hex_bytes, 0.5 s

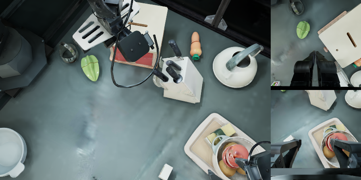R 193 579 30, -31 72 62, 93 11 34, 63. L -64 541 319, 0 100 3, 75 -2 66, 0. Camera 704, 0 94 34, 100 0 0

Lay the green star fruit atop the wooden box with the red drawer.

80080080080080080000085860F972754939B20014
